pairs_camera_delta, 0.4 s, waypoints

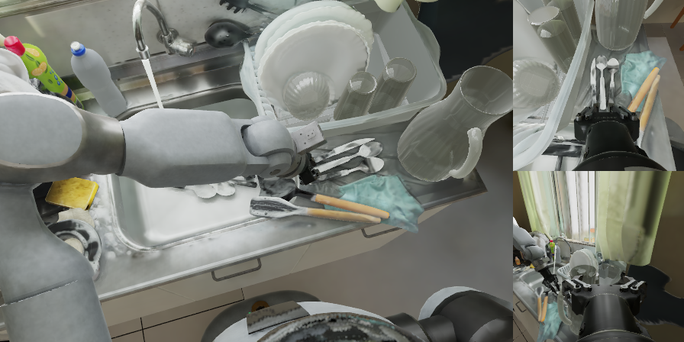R 523 -146 624, -69 -53 50, 70 -67 25, 102. L 143 -4 899, 45 12 89, 36 88 -30, 24. Camera 977, 0 -37 -93

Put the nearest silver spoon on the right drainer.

L: position x=-28 y=-12 z=-54 rotation rx=-0.3 ry=+0.6 rz=+0.8 grip=+1
